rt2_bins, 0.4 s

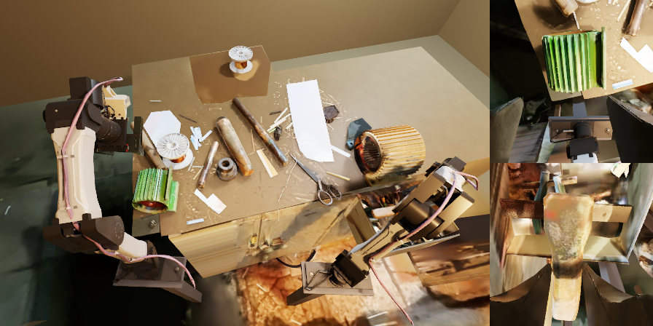R 248 -592 187, 8 -21 -97, -95 -30 -1, 32. L 275 358 455, 45 0 -89, 1 -100 1, 87. Camera -149 -11 1064, 54 2 -84, 4 -100 0

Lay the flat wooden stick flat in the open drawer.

0 130 85 109 128 126 126 255 128 128 128 128 128 128 0
